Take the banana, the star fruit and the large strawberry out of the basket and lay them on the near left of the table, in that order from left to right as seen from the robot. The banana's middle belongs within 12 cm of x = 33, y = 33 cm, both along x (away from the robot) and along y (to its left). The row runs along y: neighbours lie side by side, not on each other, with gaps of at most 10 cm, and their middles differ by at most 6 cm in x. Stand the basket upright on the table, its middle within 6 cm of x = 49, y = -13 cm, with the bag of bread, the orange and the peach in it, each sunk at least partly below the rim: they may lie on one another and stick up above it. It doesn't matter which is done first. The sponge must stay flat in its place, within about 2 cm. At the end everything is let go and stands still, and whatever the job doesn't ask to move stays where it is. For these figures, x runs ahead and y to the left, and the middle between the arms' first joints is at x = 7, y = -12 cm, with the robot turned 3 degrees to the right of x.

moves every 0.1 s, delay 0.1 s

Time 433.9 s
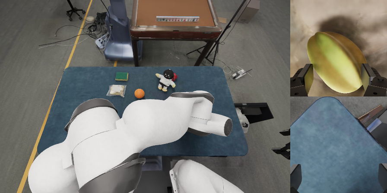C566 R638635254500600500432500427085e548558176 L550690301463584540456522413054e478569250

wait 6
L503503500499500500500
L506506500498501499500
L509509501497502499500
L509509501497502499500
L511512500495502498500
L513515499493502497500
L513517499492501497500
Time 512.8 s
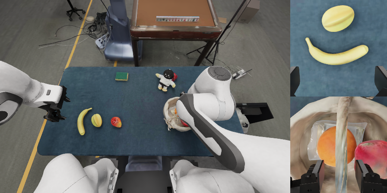C566 R558663302499600501563501423036e564551193 L401643292500600500504500400083e370596178

R500500500499500499465
R500500500499500499479
R500500501500500499489
R500500501500500500489
R500500501500500500489
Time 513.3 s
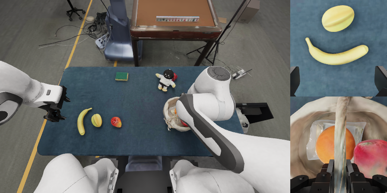C566 R558663302500600500563500423011e564551193 L401643292500600500504500400083e370596178

hold
R500494501
R500489501
R495480502
R490471505
R477472510
R464476515
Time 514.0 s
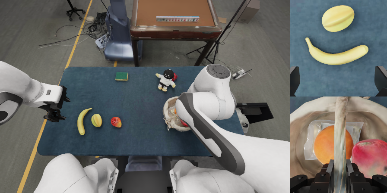C566 R557659302501600499563498422011e563551192 L401643292500600500504500400083e370596178

R448484519
R434490521
R425495523498500504490
R421499527497500504490
R421502531496500505490
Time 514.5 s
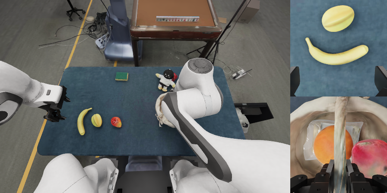C566 R539654306505600503563499423011e561550195 L401643292500600500504500400083e370596178

R420504533496500505490
R421505533496500505490
R422505533497501505490
R427505531497501506490
R432504528497501506490
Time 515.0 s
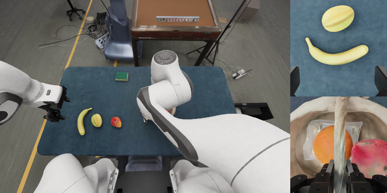C566 R515654313505600502564498423011e557548209 L401643292500600500504500400083e370596178

R445509524497501506490
R454514520497501506490
R467521515498501505490
R477526512498500505490
R482524510498500504490
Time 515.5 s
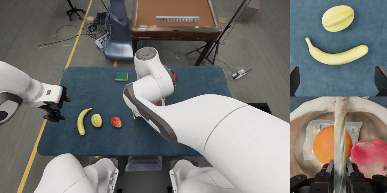C566 R504659318504600501564498423011e553548219 L401643292500600500504500400083e370596178

R486521508498500504490
R487514507499500504490
R488509507500501504490
R489507505499501503490
R489507505499501503490
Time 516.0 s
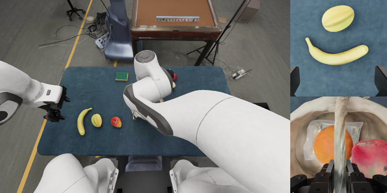C566 R503662318503600500564498423011e552549223 L401643292500600500504500400083e370596178

R489507505499500503539
R489507505499500503539
R489507505499500503539
R490506503499500503529
R493504503499501502518
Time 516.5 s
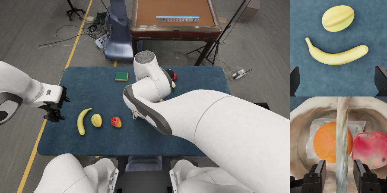C566 R501664319502600501564499423044e552549224 L401643292500600500504500400083e370596178

R497501502499501502507
hold
R501498500
R501498499
R501498498
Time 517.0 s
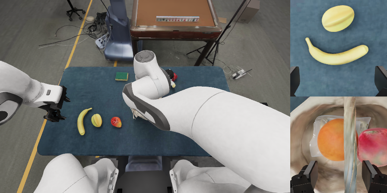C566 R500664320500600500563500422050e551549226 L401643292500600500504500400083e370596178

R501498498
R501498498
R501498498
R502498498
R502498498
R502498498
R502498498
R502498498
R502498498
R502498499
R502499498
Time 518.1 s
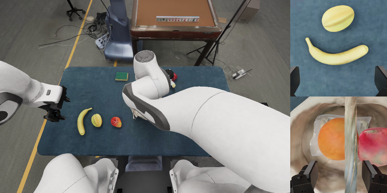C566 R500664320500600500563500422050e551549226 L401643292500600500504500400083e370596178

R502499498
R502500498
R502500499
R502501499
R501501499
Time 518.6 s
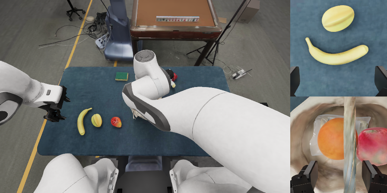C566 R500664320500600499563499422050e551549225 L401643292500600500504500400083e370596178

R501501499
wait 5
R500493501
R500487501
R501471500
R502457500
R513451495500499500535
R524452490500500500535
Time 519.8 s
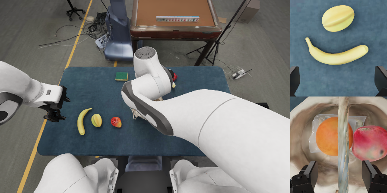C566 R501657318500600500563500423051e553549221 L401643292500600500504500400083e370596178

R543459480500500500534
R557466472500500500523
R563474467501500500512
R564478464
R555482467
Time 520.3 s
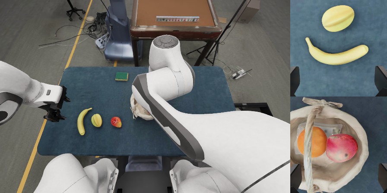C566 R517642311500600499564499423085e559549204 L401643292500600500504500400083e370596178

R546484471
R533488479
R525491486
R516496494
R510499499
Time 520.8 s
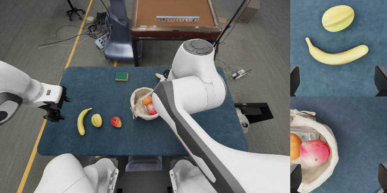C566 R531637301498600500564501423085e564552188 L401643292500600500504500400083e370596178

R507500502
R507500503
R506500504
R506500504
R506500503
R505500503
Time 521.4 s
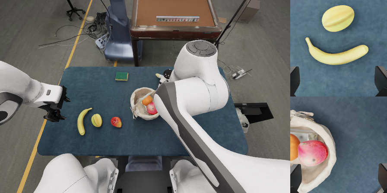C566 R532637301498600500564501423085e564553186 L401643292500600500504500400083e370596178

R504500503
R503500503
R502500502
R501500502
hold
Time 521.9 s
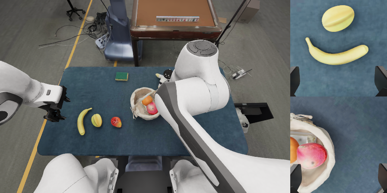C566 R533637301499600500564501423085e564553186 L401643292500600500504500400083e370596178

hold
hold
R499500501
R499499501
hold
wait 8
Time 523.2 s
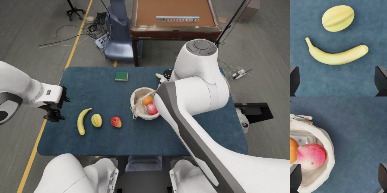C566 R533636301500600500564500423085e564552186 L401643292500600500504500400083e370596178

hold
hold
hold
hold
hold
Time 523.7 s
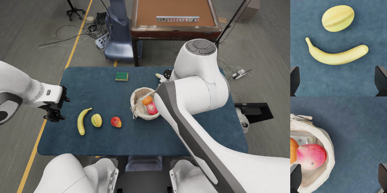C566 R533637301500600500564500423085e564552187 L401643292500600500504500400083e370596178

hold
hold
hold
hold
hold
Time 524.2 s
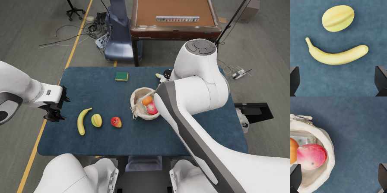C566 R533637301500600500564500423085e564552187 L401643292500600500504500400083e370596178

hold
hold
hold
hold
hold
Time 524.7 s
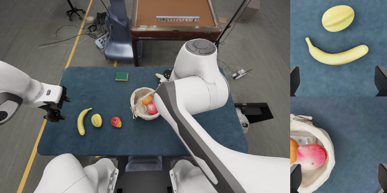C566 R533637301500600500564500423085e564552187 L401643292500600500504500400083e370596178

done
